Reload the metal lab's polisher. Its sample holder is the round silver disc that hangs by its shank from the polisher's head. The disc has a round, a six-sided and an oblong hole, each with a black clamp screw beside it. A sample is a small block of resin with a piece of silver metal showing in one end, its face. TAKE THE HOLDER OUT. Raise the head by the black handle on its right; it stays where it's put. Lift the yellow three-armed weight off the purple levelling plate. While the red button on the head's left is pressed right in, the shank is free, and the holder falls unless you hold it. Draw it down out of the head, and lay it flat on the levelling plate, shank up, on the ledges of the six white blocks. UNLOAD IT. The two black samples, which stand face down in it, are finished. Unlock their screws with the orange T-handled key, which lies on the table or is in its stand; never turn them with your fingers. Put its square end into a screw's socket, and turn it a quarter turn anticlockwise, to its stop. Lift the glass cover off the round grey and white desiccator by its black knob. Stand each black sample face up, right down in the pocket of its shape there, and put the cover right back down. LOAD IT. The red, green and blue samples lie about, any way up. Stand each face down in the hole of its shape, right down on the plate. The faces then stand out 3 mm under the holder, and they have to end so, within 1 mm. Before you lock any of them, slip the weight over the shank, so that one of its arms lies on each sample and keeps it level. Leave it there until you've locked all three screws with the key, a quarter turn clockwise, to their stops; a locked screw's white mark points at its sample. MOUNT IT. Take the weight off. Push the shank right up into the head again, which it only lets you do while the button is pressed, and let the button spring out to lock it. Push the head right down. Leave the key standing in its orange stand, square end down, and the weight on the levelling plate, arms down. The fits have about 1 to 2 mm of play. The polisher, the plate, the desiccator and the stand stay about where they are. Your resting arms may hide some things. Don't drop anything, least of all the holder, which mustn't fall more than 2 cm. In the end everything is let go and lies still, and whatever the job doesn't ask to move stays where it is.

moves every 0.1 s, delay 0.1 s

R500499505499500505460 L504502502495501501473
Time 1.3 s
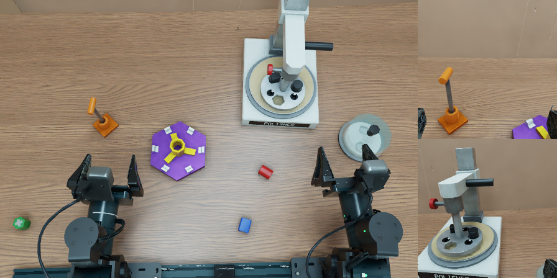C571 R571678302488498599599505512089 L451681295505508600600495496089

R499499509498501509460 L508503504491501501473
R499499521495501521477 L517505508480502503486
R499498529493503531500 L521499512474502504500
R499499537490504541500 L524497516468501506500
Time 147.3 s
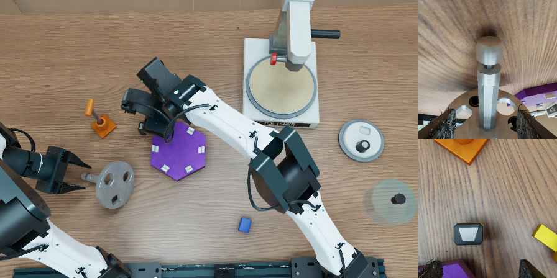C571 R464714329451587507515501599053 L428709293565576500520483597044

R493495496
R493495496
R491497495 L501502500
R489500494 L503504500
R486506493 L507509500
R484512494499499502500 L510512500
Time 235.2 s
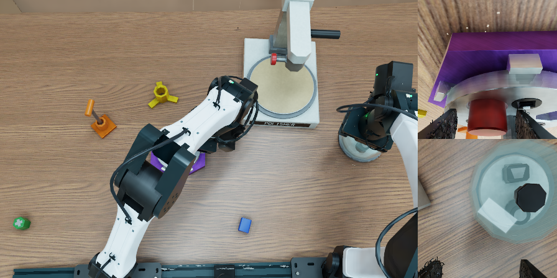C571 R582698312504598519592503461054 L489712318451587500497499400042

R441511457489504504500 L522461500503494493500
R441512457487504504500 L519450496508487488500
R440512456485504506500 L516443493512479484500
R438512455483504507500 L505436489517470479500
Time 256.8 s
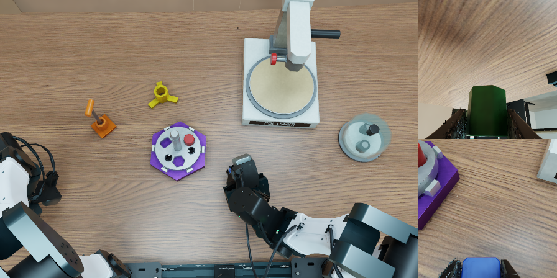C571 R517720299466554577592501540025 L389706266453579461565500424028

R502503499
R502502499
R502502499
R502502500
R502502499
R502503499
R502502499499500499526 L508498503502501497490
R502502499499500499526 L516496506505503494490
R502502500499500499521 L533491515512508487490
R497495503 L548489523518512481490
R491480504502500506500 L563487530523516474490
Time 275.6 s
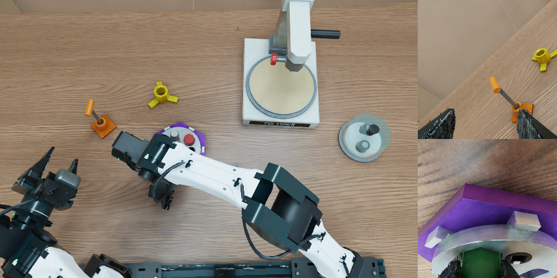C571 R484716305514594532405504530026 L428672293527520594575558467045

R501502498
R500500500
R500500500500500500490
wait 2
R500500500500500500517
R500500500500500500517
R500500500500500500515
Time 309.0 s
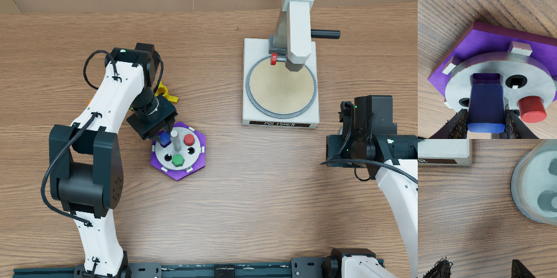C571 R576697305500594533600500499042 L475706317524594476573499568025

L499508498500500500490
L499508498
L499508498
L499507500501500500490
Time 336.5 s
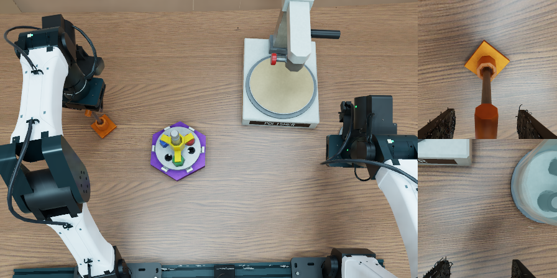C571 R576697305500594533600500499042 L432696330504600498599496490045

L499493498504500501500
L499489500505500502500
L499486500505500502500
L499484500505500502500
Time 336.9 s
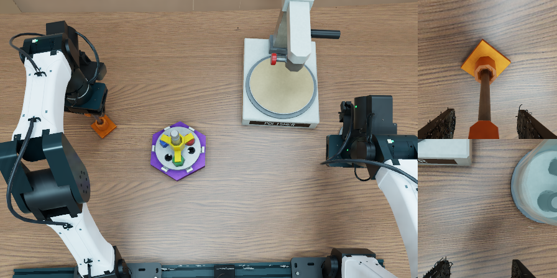C571 R576697305500594533600500499042 L432698329504600497599496490045

L499483501505500502500
L499484501505500501500
L499485501505500501500
L499485501504500501500
L499485501504500501500
L499484501505500501500
L499485501505500501500
L499485501505500501500
L499485501504501501500
L499485501504500501500
L499484501505500501500
L499484501505500501500
L499485501505500501500
L499485501504500501500
L499485501504500501500
L499485501505500501500
L499485501505500501500
L499485501504500501500
L499485501504500501500
L499484501505500501500
L499484501505500501500
L499485501505500501500
L500480502506501502500
L500476502507501502500
L500472503508501502500
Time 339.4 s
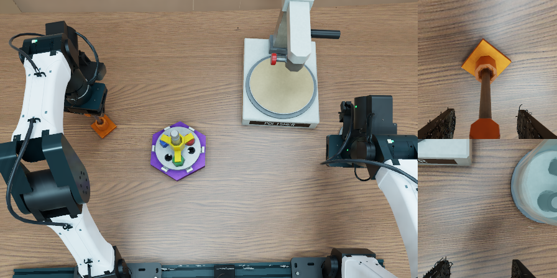C571 R576697305500594533600500499042 L432697329503600498599496490044

L500470503509501502500
L500474502508501502500
L501477502507501502500
L501486502504501501500
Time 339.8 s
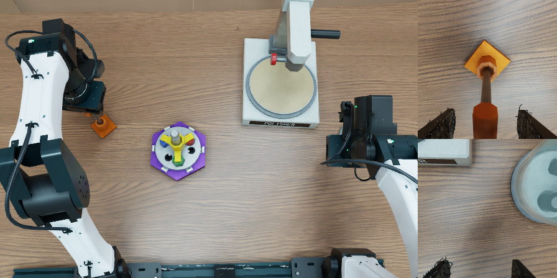C571 R576697305500594533600500499042 L432694329503600501599497490044

L501495502501501501500
L501494502
L501494502
L500494502
L500494503
L500494503
L500494503
L500494503
L500494503
L500494503
L500495503
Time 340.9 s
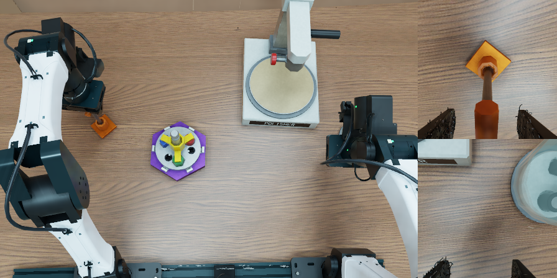C571 R576697305500594533600500499042 L432694330502600502599498490044

L500496502
L501496501
L501497501
L500498500
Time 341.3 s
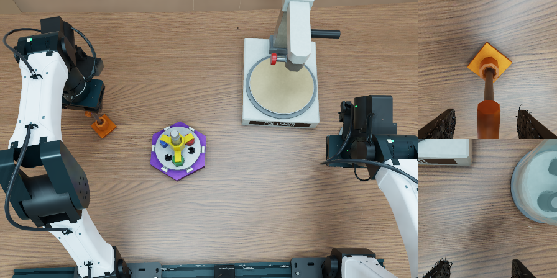C571 R576697305500594533600500499042 L431693330502600502599498489044

L500498500
L500498500
L501497500
L501498500
L500498500
L500498500
L501498500
L500497500
L500497500
L500498500
L500498501
L501497500501500500460
L500497500501500500460
L500497500501500500479
L501498500501500500487
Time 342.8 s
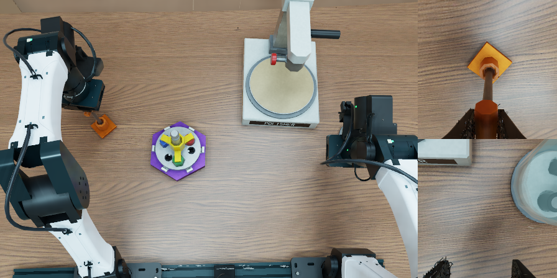C571 R576697305500594533600500499042 L431693330502600502599498489014

L501498500501500500487
L501498499500500500487
L501498499
L501498500
L500498500
L500498500
L500498500
L501498500
L500494503
L499490505
L498478506
L498472504
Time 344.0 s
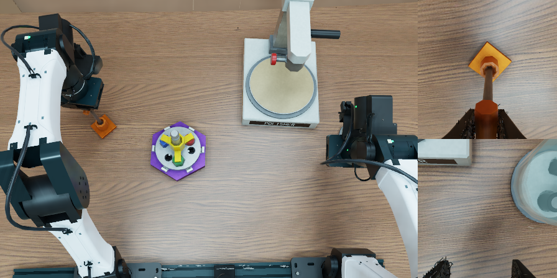C571 R576697305500594533600500499042 L431689330502600502599498489014

L502466502
L505463500
L518470494502502500490
L532479489502504500490
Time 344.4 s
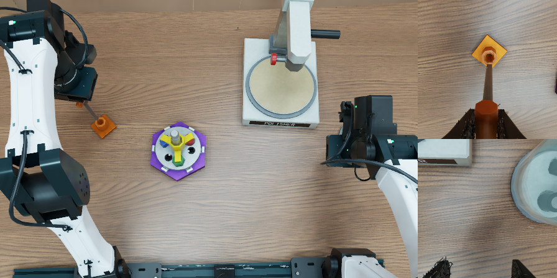C571 R576697305500594533600500499042 L432677329502600503599499489014

L553487477501506500490
L566488465501507500490
L570488461501506500490
L568491463502505500490
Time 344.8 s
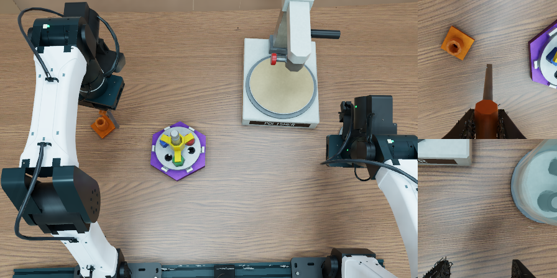C571 R576697305500594533600500499042 L452676320502600499597498476014

L558496468501502499490
L551498471501501499490
L539499477501499499490
L533500479501499499490
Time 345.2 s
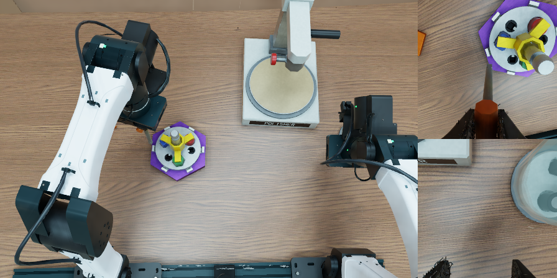C571 R576697305500594533600500499042 L471676311501600498595498468014

L522503484
L515506488502498499490
L507510492502497499490
L503512493501497499490
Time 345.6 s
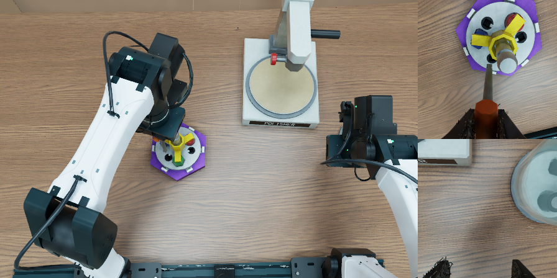C571 R576697305500594533600500499042 L477679309501600498595499468014

L501513493
L501512494
L501509493
L501505493
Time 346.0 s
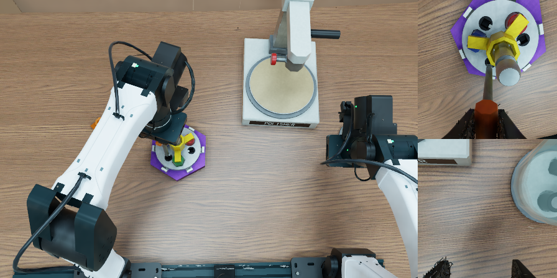C571 R576697305500594533600500499042 L477685308501600497595499469014

L501500494
L501497495503499498490
L502496495503499498490
L501496495
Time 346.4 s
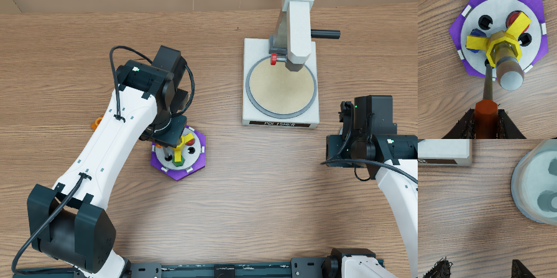C571 R576697305500594533600500499042 L476686308501600498595499469014

L502496496
L502497496
L502497496
L502497496
L502497496
L502497496
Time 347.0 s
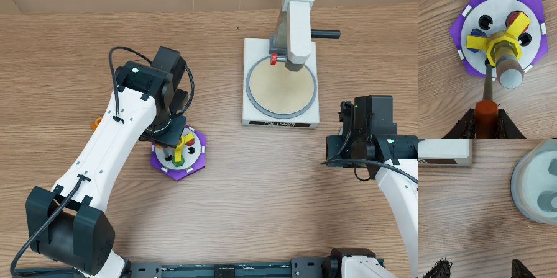C571 R576697305500594533600500499042 L476685307501600499595499469014

L502497496
L502498497
hold
hold
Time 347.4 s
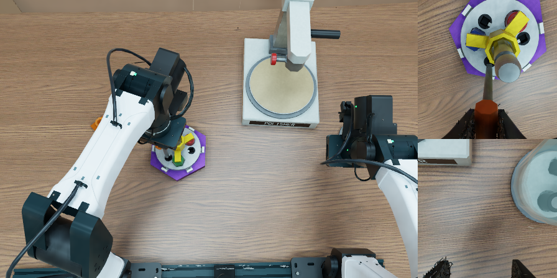C571 R576697305500594533600500499042 L476684307501600500595499470014

hold
L501503501
L502505502501500500490
L501504502
L500502500
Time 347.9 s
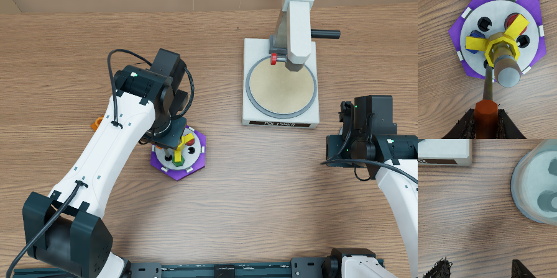C571 R576697305500594533600500499042 L477686307502600501595499470014

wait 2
L500501501
L501502503501500500490
L501502503
L500502501
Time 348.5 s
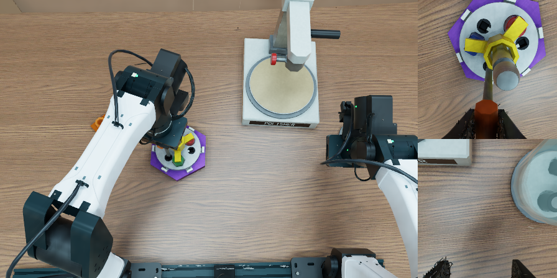C571 R576697305500594533600500499042 L477686308502600502595499470014

hold
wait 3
L500503500
L500506499
L499508498
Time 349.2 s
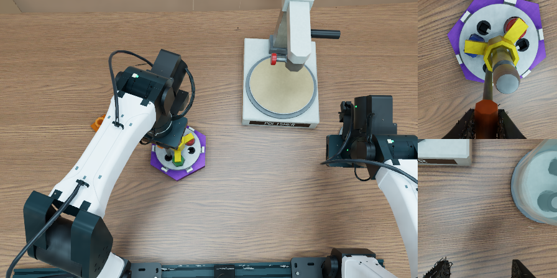C571 R576697305500594533600500499042 L477687308502600502595499470014

L499508498
L500509499
L500509500
L500500500500500500490
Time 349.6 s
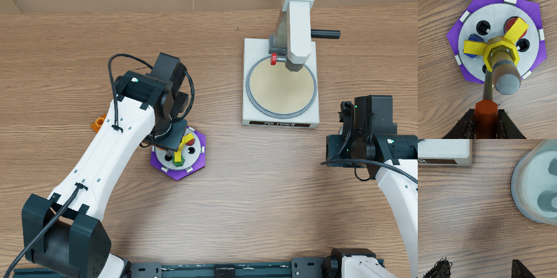C571 R576697305500594533600500499042 L477687307503600504595498470014

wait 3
L501496503
L502491506
L502481506
L503473507
L503482506501499500490
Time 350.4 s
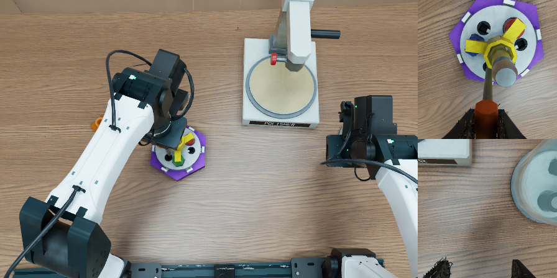C571 R576697305500594533600500499042 L477682307503600504595498470014

L502492506
L501508503500499500490
L500516502
L499519497
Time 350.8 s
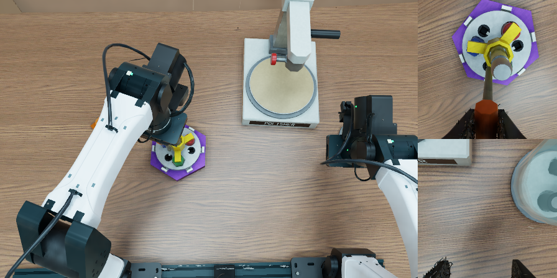C571 R576697305500594533600500499042 L478682308504600506595498470014

L497516493499499501490
L498507495
L498501497
L499498500
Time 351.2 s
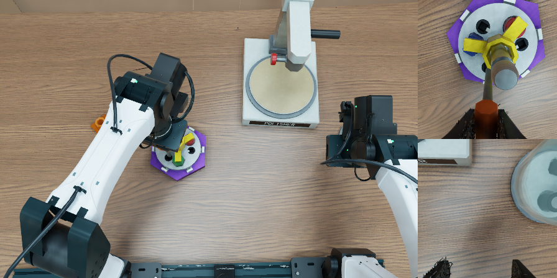C571 R576697305500594533600500499042 L477686307503600504596498471014

L499498500
hold
hold
hold
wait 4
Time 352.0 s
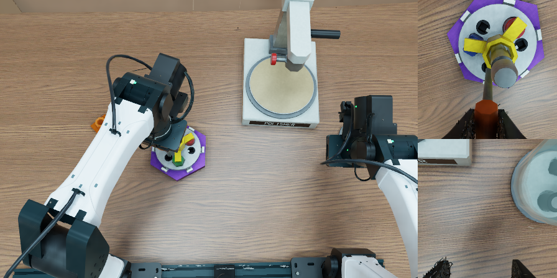C571 R576697305500594533600500499042 L477686307503600505596498471014

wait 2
L500502501
L501504502
L501504501
L500503500
L500503500
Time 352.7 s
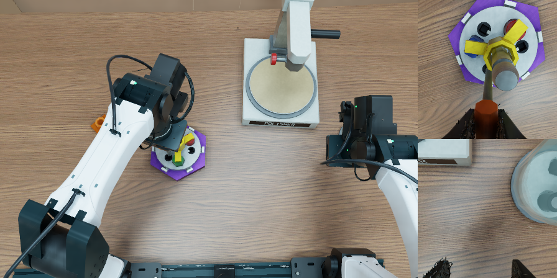C571 R576697305500594533600500499042 L477686307503600506596499471014

L500502501
L500502500
L500502501
L500502500
L500502501
L500502500
L500502501
L500502501
L500502501
L500502500
L500502501
L500502500
L500502500
L500502500
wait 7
L500503501500500500490
L501504502
L500503501
L500502501
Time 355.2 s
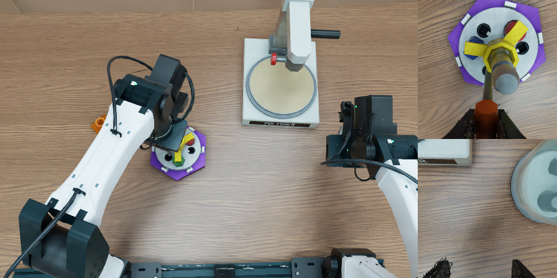C571 R576697305500594533600500499042 L478687307503600506596499471014

L500502500
L500502500
L500502500
L500502500
L500502500
L500502500
L500502500
L500502500
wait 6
L500503500
L500506500
L500508499
L500500500
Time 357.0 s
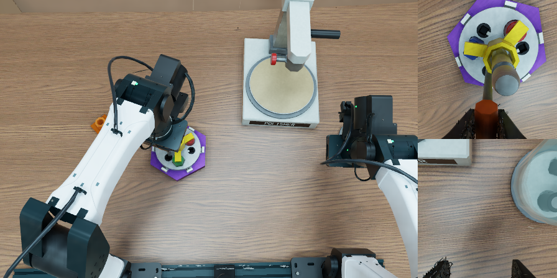C571 R576697305500594533600500499042 L477687307503600506596499471014

hold
L500499500
hold
L501495504
L503491506
L503482507
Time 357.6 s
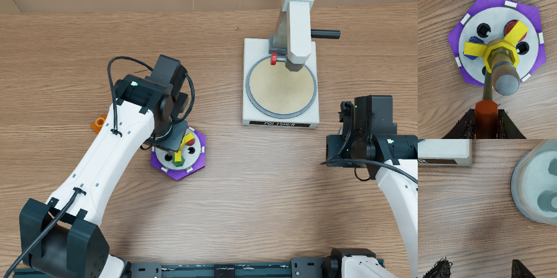C571 R576697305500594533600500499042 L478687308503600505596499471014

L502473506
L502470505504500498490
L502473505506500498490
L501486502505499498490
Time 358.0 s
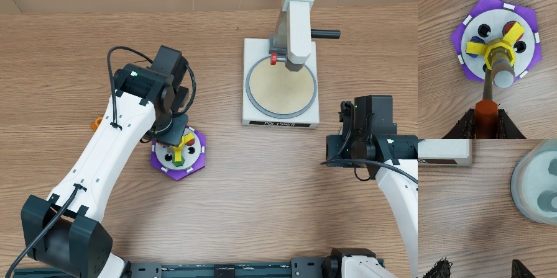C571 R576697305500594533600500499042 L478682308502600505596499471014

L500494500506499498490
L499502498505499498490
L498507496504499498490
L498504494504500498490
